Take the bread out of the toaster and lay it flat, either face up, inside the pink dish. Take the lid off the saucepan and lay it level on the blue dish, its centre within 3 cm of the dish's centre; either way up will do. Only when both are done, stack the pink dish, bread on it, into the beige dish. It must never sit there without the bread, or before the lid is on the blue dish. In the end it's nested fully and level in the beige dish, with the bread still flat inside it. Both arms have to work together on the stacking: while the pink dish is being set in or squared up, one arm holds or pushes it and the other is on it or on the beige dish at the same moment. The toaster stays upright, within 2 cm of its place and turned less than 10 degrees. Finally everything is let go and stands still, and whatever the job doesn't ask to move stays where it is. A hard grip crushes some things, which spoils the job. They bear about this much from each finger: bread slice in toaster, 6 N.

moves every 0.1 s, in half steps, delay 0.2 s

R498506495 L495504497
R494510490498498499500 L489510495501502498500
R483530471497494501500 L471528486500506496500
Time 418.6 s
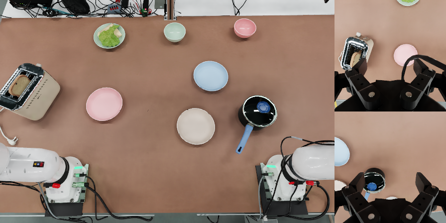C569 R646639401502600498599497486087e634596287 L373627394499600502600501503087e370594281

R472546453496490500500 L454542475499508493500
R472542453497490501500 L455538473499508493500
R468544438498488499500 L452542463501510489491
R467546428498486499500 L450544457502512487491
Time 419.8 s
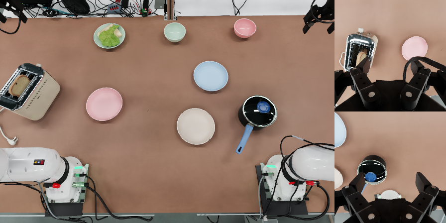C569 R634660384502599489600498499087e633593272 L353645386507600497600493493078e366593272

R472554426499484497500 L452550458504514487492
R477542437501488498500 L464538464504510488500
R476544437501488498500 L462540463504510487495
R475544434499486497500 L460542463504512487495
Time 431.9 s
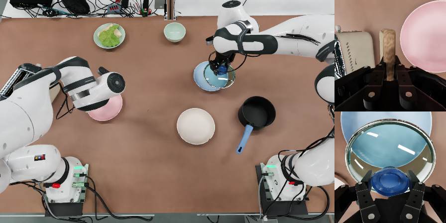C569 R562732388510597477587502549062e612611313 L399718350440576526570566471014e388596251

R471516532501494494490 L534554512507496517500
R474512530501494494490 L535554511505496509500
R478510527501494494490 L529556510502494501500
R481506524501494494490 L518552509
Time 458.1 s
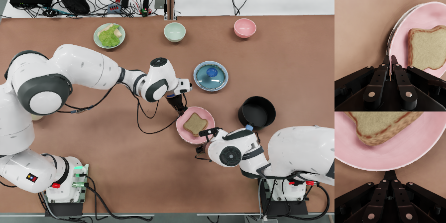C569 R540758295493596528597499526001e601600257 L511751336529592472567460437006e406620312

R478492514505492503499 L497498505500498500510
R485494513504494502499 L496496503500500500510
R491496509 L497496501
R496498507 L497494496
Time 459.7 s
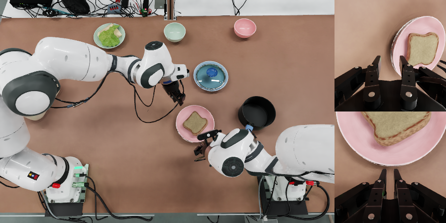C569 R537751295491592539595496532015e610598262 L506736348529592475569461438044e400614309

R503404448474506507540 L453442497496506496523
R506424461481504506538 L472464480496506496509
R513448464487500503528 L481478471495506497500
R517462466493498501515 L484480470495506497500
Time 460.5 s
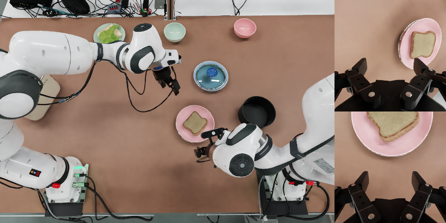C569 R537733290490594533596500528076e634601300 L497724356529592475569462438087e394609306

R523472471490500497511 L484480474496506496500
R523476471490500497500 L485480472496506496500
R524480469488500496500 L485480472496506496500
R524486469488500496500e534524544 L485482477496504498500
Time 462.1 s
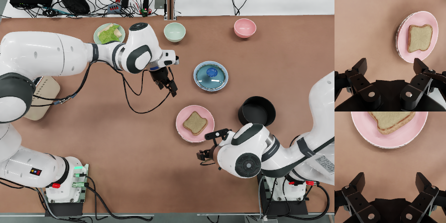C569 R540729286491595529596500529087e641605307 L494721352529592472567460438087e392606303

R498502504 L505502503
R498502504 L505502503
R498502504 L505502503
R498502504 L505502503
R498502504 L505502503
R498502504 L505500503
R498502504 L504500502
R498502504
R498502504
R498502504
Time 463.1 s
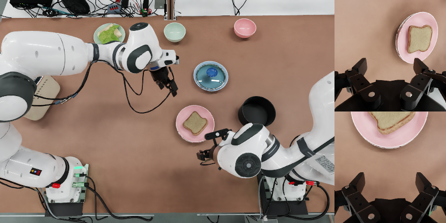C569 R540729286491595529596500529087e641605307 L495721353530591472567459438087e392606303

R498502504
R496502503
R496500503
R496498500
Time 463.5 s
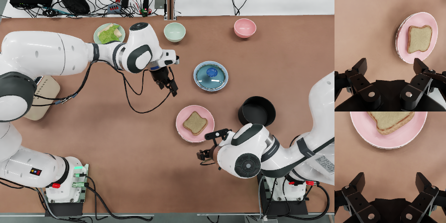C569 R540729286492595529596500529087e641604307 L495721353530591472567459438087e392606303

R496498500
R496498498
hold
hold
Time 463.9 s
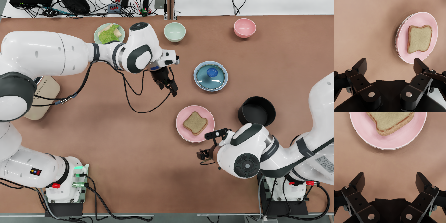C569 R540729286492595530596499529087e640604306 L495721352530591472567459438087e392606303

hold
hold
hold
hold
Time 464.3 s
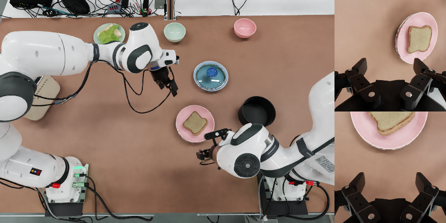C569 R540729286491595530596500529087e640604306 L495721353530591472567459438087e392606303

hold
hold
hold
hold
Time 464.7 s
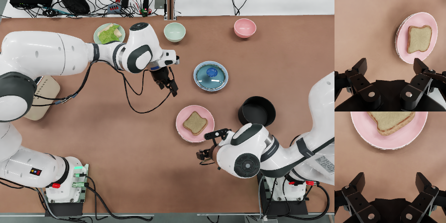C569 R540729286491595529596500529087e640604306 L495721352530591472567459438087e392606303

hold
hold
hold
hold
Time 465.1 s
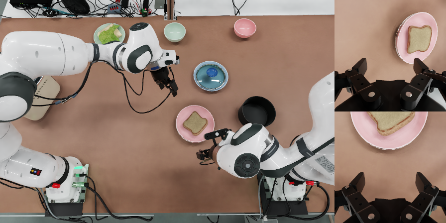C569 R540729286491595529596500528087e640604306 L495721352530591472567459438087e392606303

done
